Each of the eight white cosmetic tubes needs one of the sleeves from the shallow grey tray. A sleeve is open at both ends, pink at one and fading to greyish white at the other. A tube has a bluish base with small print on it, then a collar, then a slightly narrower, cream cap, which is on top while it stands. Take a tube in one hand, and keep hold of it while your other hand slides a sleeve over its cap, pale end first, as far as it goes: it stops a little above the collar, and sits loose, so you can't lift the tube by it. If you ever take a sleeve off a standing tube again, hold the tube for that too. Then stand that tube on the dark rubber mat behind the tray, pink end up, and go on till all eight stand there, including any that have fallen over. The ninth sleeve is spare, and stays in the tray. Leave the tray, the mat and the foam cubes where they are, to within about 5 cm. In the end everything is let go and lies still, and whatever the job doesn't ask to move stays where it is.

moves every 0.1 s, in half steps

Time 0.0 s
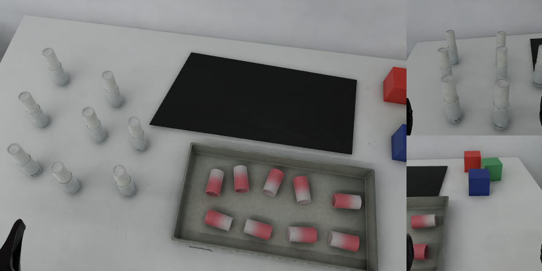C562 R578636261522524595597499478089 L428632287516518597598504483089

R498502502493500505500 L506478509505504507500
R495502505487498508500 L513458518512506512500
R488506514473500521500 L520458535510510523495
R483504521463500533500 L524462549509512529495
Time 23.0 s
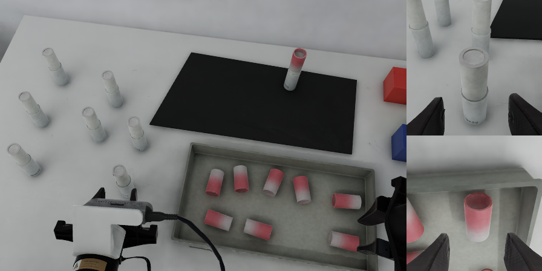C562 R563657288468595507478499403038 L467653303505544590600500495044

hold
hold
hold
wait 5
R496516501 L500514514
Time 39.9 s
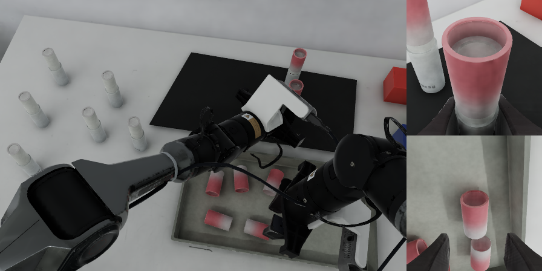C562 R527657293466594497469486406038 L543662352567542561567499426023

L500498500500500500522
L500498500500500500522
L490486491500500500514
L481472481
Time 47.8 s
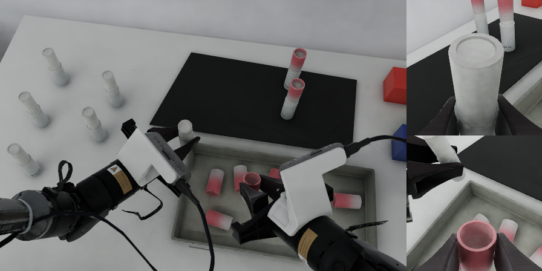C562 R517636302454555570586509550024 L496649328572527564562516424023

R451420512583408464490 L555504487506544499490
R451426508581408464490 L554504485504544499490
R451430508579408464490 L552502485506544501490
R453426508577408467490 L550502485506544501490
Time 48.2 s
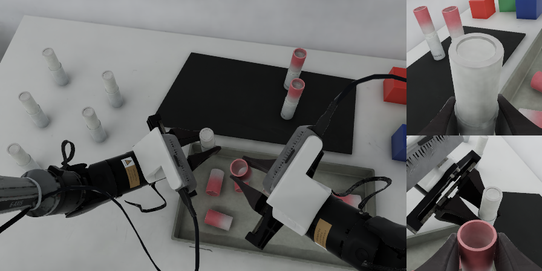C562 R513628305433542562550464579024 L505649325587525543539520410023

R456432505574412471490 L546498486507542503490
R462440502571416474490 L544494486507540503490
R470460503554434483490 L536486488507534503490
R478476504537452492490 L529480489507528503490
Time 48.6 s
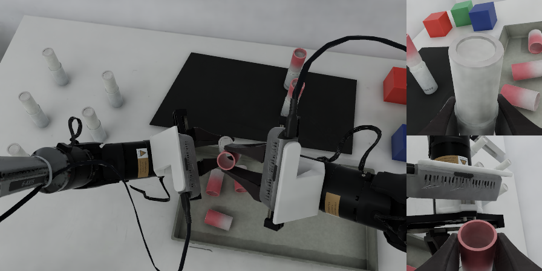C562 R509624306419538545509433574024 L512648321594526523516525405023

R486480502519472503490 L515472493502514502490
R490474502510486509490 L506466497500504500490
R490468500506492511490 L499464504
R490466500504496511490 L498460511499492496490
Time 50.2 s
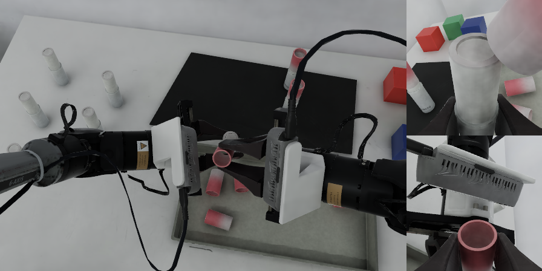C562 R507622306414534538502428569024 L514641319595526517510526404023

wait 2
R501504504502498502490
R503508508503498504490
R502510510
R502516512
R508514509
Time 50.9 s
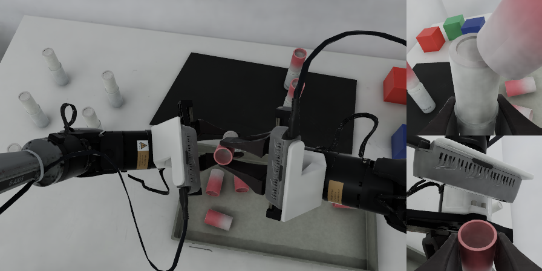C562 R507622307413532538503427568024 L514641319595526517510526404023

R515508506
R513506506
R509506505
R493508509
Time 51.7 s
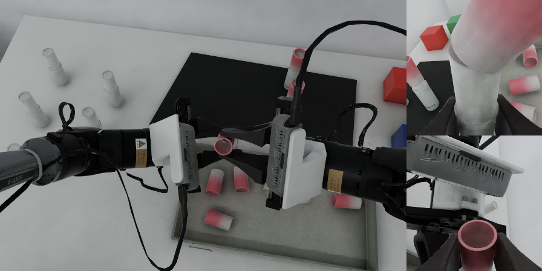C562 R507622311412531537504427568024 L513641321595526518511526404023

R521502519494502499490 L503502493
R522500523486506502490 L505500491
R519498527479510506490 L503500491
R511500531471516509490 L501502494
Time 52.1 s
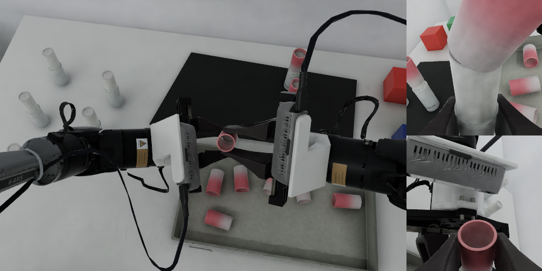C562 R508621312412531534506435575024 L514641321595526518511526404023

R505500532466518512490 L501502494
R506504525462520515490 L501500494
R508510521460522515490 L503500491
R507514515462520515490 L503502491
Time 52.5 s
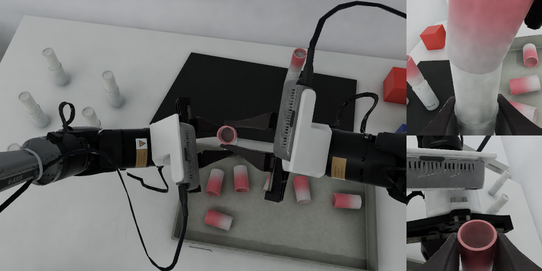C562 R508621313412532535516451586024 L513641321595526518511526404023

R506518513462520515490 L503500493
R506526509469516511490 L503498495
R505532505477514508490 L502498498
R507540507486510502509
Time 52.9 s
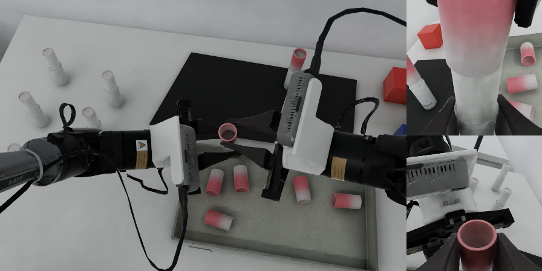C562 R508622314412530536527468591024 L513642320595527517510526404023

R510546509492506499500 L502496500
R510548510495504497500 L502492500
R510544510 L500494502
R508532509 L499494504
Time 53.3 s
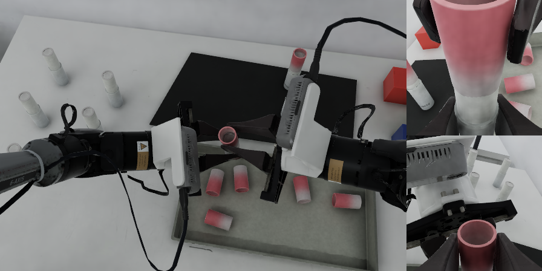C562 R509625315412530536528470591024 L514642319595527517510526404023

R507530507 L499494504
R507530507497504494500 L500494502
R509528507497504494500 L500494502
R509528507497504494500 L500494502
R509528507497504494500 L500494502
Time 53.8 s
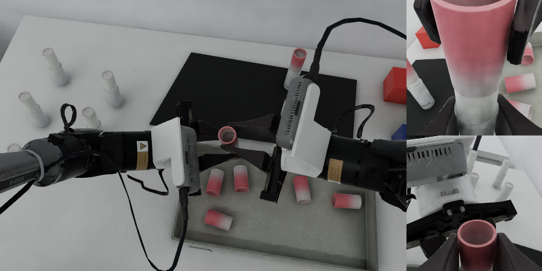C562 R509626315412530536528470591024 L514642320595527517510526404023

R509528507497504494500 L500494502
R507524505497504494500 L500496502
R507522503497504496500 L500496500
R507516503 L500496500
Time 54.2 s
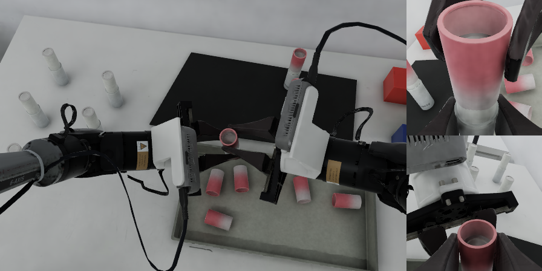C562 R509629315413531537528471591024 L514642319595526516510526404023

R504508501 L500496502
L499498504
L499498504
L499498504
L498498502
hold
R500498500500500500514
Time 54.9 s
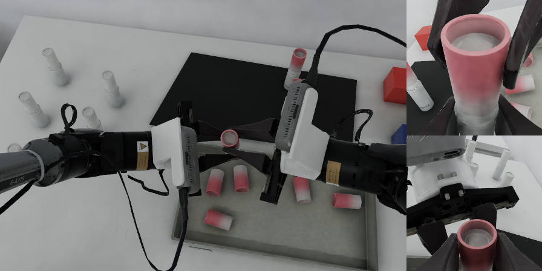C562 R510629316413532538529471591027 L514642319595526516509526404023

R500498500500500500514
R514488489500498500508 L498502502
R526478475 L497510505
R533482466488516500500 L504516526493494507490
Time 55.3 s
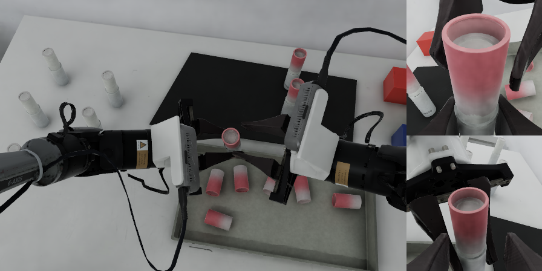C562 R515631316416535541532472590038 L514640320596524516509527404023

R531486458477538498500 L512518549488490510490
R508504466465560496500 L528528591478478516490
R493520481459574497500 L537542620469468521490
R476532490455582498500 L542548641465458520490
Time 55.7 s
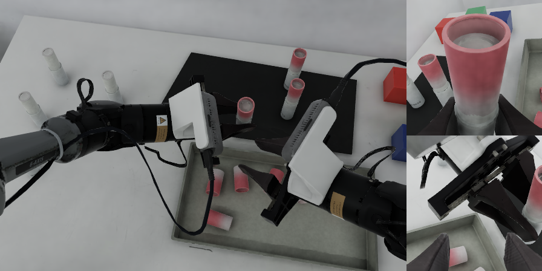C562 R517634311435548558560486579038 L520641334592532524518519404023

R472538493455584499500 L542546649464450516490
R470540493459588499500 L541544655469444509490
R468540491461588498500 L539538658472438503490
R465538496467590497500 L531546645479440497490
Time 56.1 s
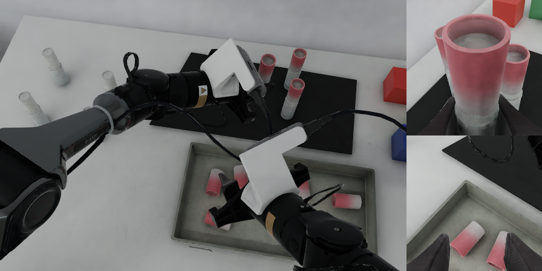C562 R512643308468567568591502541038 L529649357582540540543503410023

R463538496471592495500 L524552632486444492490
R464540500478592492500 L508554592495460495490
R466540504484590489500 L494548560500472498490
R482536515494564489500 L488528537504482501490
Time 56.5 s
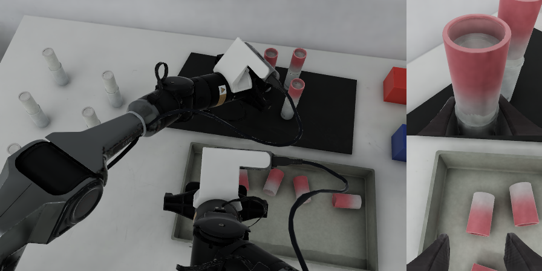C562 R504655306504580560599504488038 L533662369576540551557495418023

R498530525504538489500 L486508527507486505490
R507504529510514488500 L485498521507490507490
R507480527514502487500 L485498519505490507490
R506464525516496489500 L485496517506490509490
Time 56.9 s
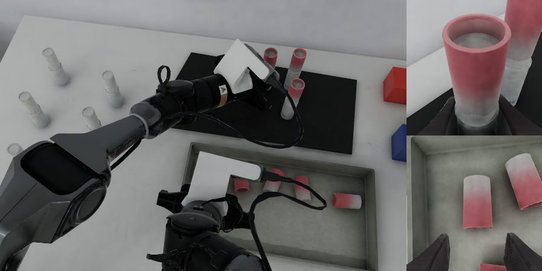C562 R504662306512583555597503475038 L534662369576538553558495419023

R506460525516494489500 L485496517504492510490
R506462525516494489500 L485496517504492510490
R506462525516494487500 L485496517503492508490
R506464521516494489500 L484496515503492508490
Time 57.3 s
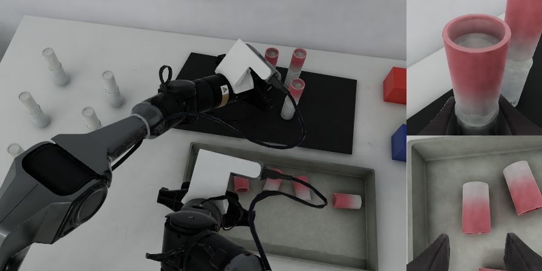C562 R504661307514581557597501474038 L534663370575539553559497419023

R503470518513494492500 L486498513503494506490
R500478514509494494500 L488498510503494504490
R499484508508496497500 L488498510
R501490506 L487498508
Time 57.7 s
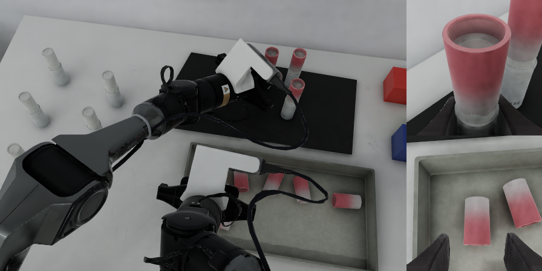C562 R504658309515578561597500477038 L533662370573540555560499420023

R500494502 L491498506
L492498503
L496498503
hold
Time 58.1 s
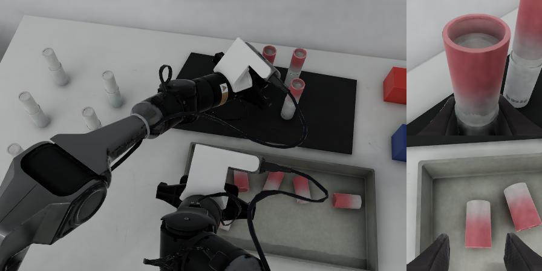C562 R504657309515578561597500477038 L532662371572540556561499421023

hold
hold
L504498497
L504500497
L504500497
L504498497
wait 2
L502498498500502500522
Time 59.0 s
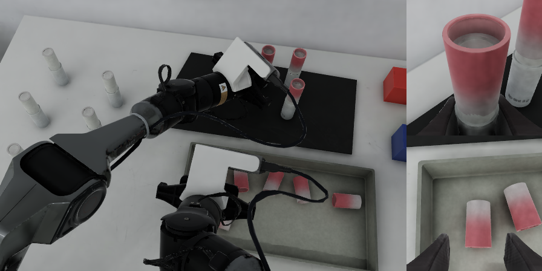C562 R504657309515578561597500477038 L532663371572540556562499421027

L502498498500502500522
L492482487500502500514
L482466477
L452440457496498499500
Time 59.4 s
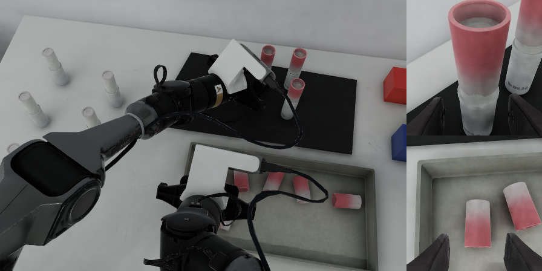C562 R504657309515578561597500477038 L528662369571543556562499422044

L427418443495494497500
L403416431495488495500
L392424425495482493500
L383438421497478492500
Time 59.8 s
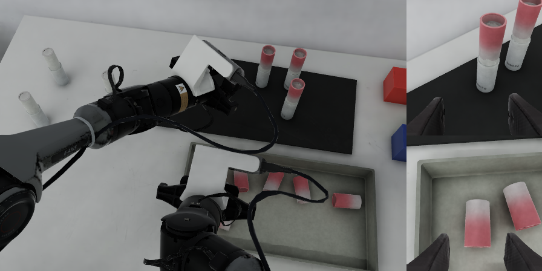C562 R504657309515578561597500477038 L510648358565546561570496429044

L381450421497474492500
L378460425501470492500
L376468430503466491500
L375478436505462495500
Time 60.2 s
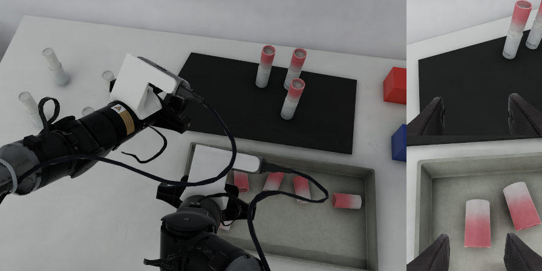C562 R504657309515578561597500477038 L487640344552546572583493445044

L378482442508460497500
L378490448510458500500
L376498452511456504500
L376518460508452511500
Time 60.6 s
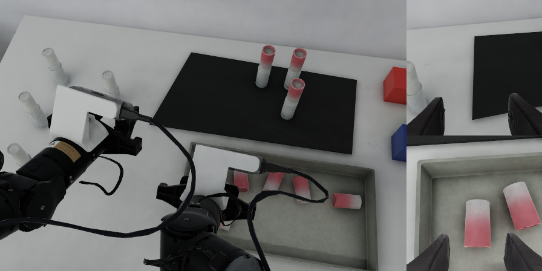C562 R504657309515578561597500477038 L465637332532545583594492467044

L375534467507450515500
L407566488505462517500
L440588504505476517500
L477590518504492511500
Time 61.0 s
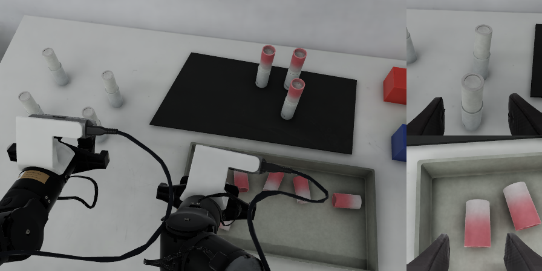C562 R504657309515578561597500477038 L450645328511545589599496490044

L500586522503502506500
L509558519505506505500
L510534512505506505500
L508522509503506508500
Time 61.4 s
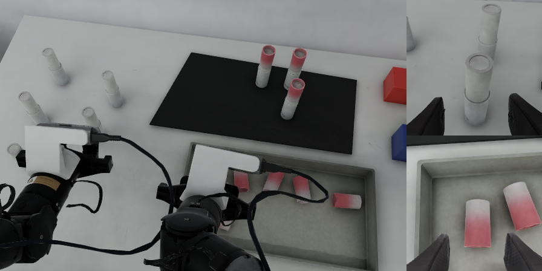C562 R504657309515578561597500477038 L449651330511544589599495490044

L507520507503506508500
L507522507503506508500
L507522507503506508500
L505518505501504508500
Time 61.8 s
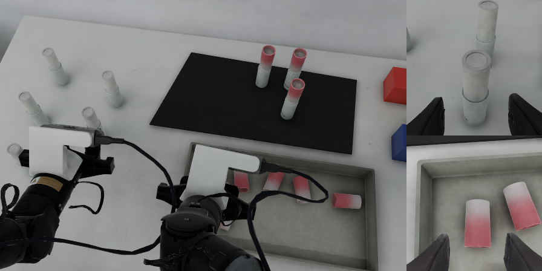C562 R504657309515578561597500477038 L450653330512544589599497488044

L503510504
L500504502
hold
hold
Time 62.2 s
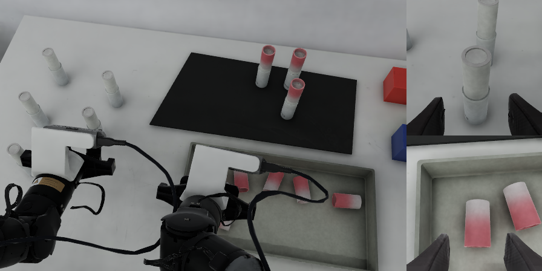C562 R504657309515578561597500477038 L450654331511544589599499488044

hold
hold
R501516508 L503512516
R503532516 L505526530
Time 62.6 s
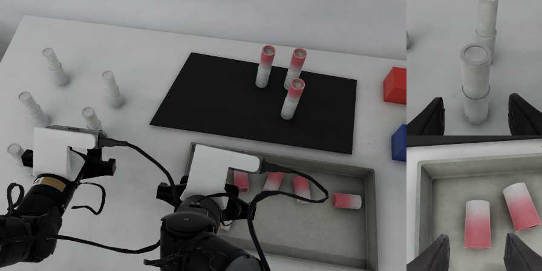C562 R505658309515577562597500477038 L450655331511545589599500488044

R504550524 L507538543
R505564528 L509540551
R504560524 L508532547503500495500
R503550520 L507522541503500493500
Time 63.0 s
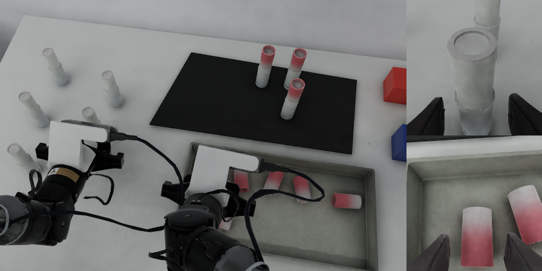C562 R505665313515577562597499477038 L451664338511546588599501487044

R500532512 L504506526503498493500
R499520506 L502496514503498495500
R501512504 L499488508503498495500
R501510504 L499488506503498495500
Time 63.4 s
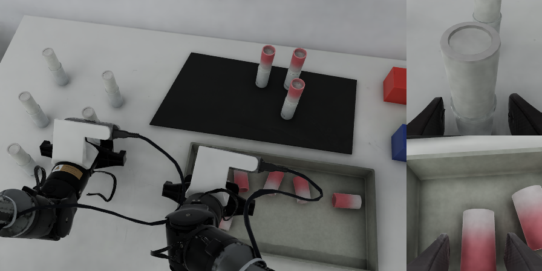C562 R505667314515577562597499477038 L452665340512546588599501486044

R501510504 L499488506503498495500
R500510502 L499486506503496495500
R500506502 L499488506
R498502500 L501490504
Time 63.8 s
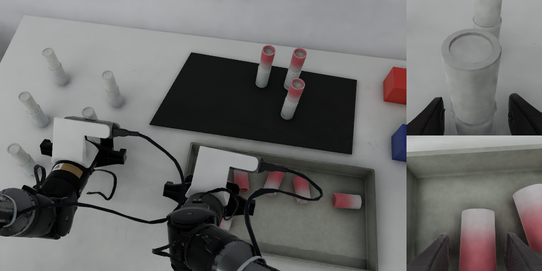C562 R506668314515578561597499477038 L452665341512545589599500486044

L500492502
L498494500
L498494500
L500496500
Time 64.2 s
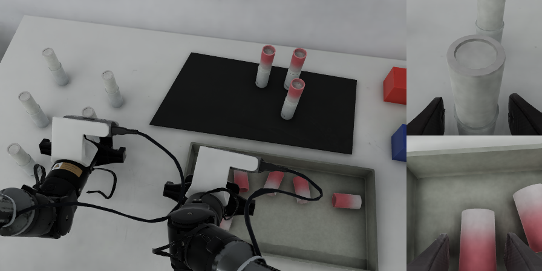C562 R506668314515578561597499477038 L451664341511544589599499488044

hold
hold
hold
hold
R500498500500502500478 L500500500500502500467
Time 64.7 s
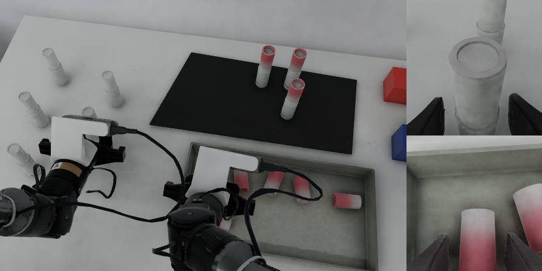C562 R506668314515578561597499477032 L451664341511544589599499488037

R500498500500502500478 L500500500500502500467
R500476500500502500490 L500478500500500502481
R502454498500502498493 L502456498500500502489
R505414493491508510493 L511428496503508508489
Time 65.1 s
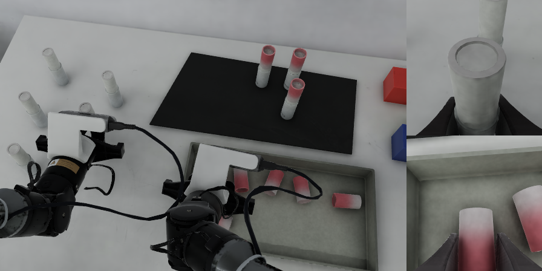C562 R505666314515578560597500476024 L451659341511543590599499488023

R505380491484514523492 L521412492506516511489
R506374485471520544490 L550430485517538519490
R509382480461522557490 L576452479527556526490
R506394475457516568490 L601482471532570523490
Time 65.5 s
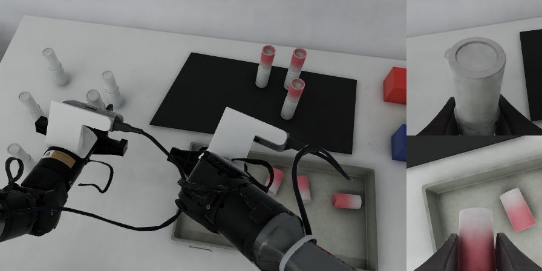C562 R507647312503589545590516461024 L459647339527535590594510468023

R498398476460510576490 L612498467533578517490
R488398478468502585490 L626508464527578505490
R483394481473500590490 L635516461520578501490
R479396485481496590490 L644512461514572500490
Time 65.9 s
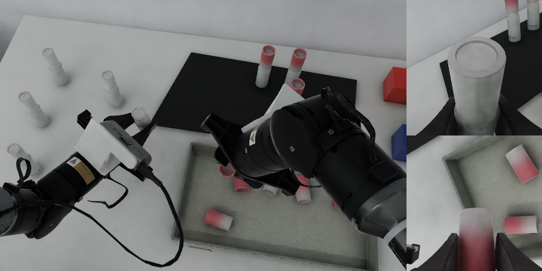C562 R510632308467591525576541449024 L480647334563524574571521433023

R478398488487496589490 L646508463512568500490
R477430496494498572490 L647504461512564500490
R478462504497500555490 L647502457511560502490
R479480508500502536490 L619486458511548502490
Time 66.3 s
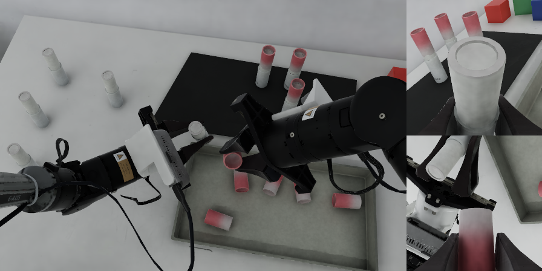C562 R510624306440578519561559448024 L504647328586520548542527413023

R479484510500504526490 L591474460509536503490
R479482510501506520490 L546466470502518502490
R479482510501506518490 L514460477
R481484509501506516490 L500466490
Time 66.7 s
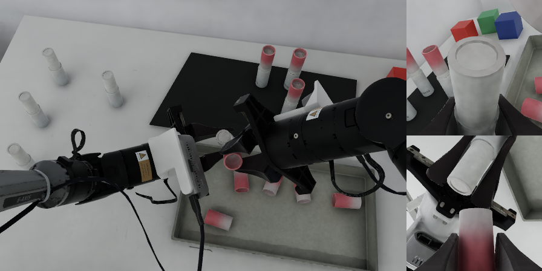C562 R510624306438576518560561448024 L512642323591519536530530409023

R481484509501506516490 L498478498
R482484511501506516490 L496496501
R485486509502506512490 L496502503
R491490506501504508490
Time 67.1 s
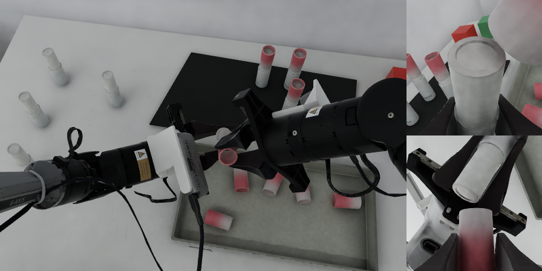C562 R508622307435573520556564447024 L512640322591519536530530409023

R494496503
R496496499
L498498502
L498498502
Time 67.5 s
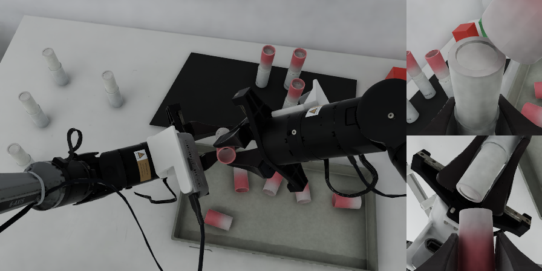C562 R507622308434572521554565446024 L512641322591520537531530410023

hold
hold
hold
hold
R500508502498498502490
